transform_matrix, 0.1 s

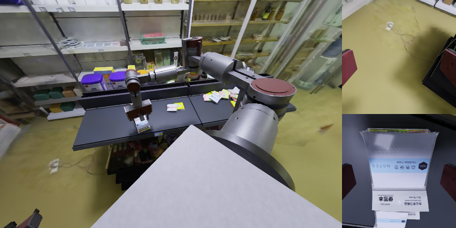R 511 -288 80, 11 -3 -99, 34 94 1, 84. L 560 433 -93, 75 3 -66, 3 -100 -1, 84. Base. Head -49 49. Camera 38 -43 700, 44 -51 -74, -75 -67 2
right matrix: -0.934 0.338 0.112 0.511 0.336 0.941 -0.033 -0.288 -0.116 0.007 -0.993 0.080; gripper: 0.084
left matrix: 0.656 0.033 0.754 0.560 0.014 -0.999 0.032 0.433 0.755 -0.010 -0.656 -0.093; gripper: 0.084
base: 0.000 0.000 0.000
head: -0.849 0.849

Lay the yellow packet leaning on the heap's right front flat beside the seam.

right matrix: -0.934 0.339 0.112 0.511 0.337 0.941 -0.033 -0.288 -0.116 0.007 -0.993 0.092
left matrix: 0.655 0.033 0.754 0.560 0.014 -0.999 0.032 0.433 0.755 -0.010 -0.656 -0.093
